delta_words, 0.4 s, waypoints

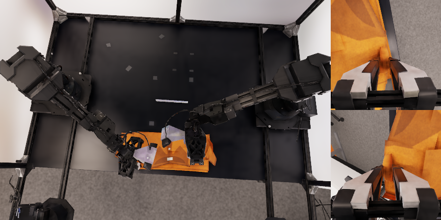R 121 822 27, 9 81 -58, 6 58 81, 11. L -93 891 9, 29 91 -30, -24 -23 -94, 12. Camera 928, 1 97 26, 100 -1 0

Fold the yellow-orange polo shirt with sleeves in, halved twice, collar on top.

R right 1 up 6 away 4 tipaway 0 close 11 L left 1 up 11 away 6 tipnear 2 tipright 1 close 12
